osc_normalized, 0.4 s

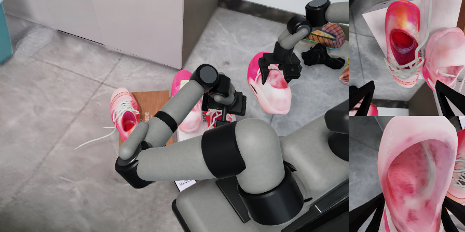R 310 -231 339, -24 14 -96, 47 88 1, 75. L 332 -37 288, 24 -18 -95, 63 78 1, 89. Camera -66 379 1077, 48 -28 -83, -50 -87 0

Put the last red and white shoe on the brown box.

[0.000, 0.000, 0.000, 0.000, 0.000, 0.000, -0.23, 0.028, -0.030, -0.125, 0.002, 0.001, 0.003, -1.00]
